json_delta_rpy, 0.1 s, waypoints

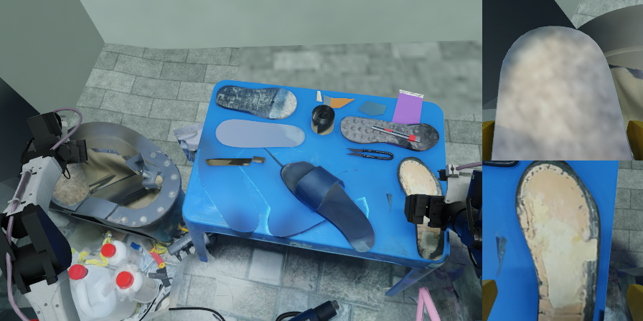R 395 -378 252, 52 -4 -85, -6 -100 1, 93. L 579 592 158, 41 53 -74, 31 -85 -44, 89. Camera 151 -8 1030, 41 8 -91, 3 -100 -7

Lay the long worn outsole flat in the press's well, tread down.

{"right": {"position": {"x": 7.9, "y": -1.8, "z": 2.2}, "rotation": {"roll": -0.3, "pitch": -0.6, "yaw": 0.0}, "grip": 1.00}, "left": {"position": {"x": 17.7, "y": -23.7, "z": -37.4}, "rotation": {"roll": -5.1, "pitch": -8.9, "yaw": 17.6}, "grip": 0.88}}
